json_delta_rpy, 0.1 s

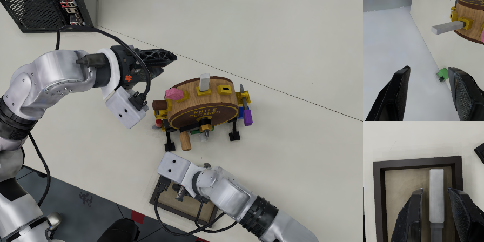R 243 25 36, 1 50 -87, 100 -5 -2, 24. L 364 98 336, 60 -63 -50, -27 44 -86, 40. Camera 105 -38 942, 28 11 -95, 37 -93 0

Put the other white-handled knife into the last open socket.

{"right": {"position": {"x": 0.0, "y": 1.1, "z": -2.0}}, "left": {"grip": 0.50}}
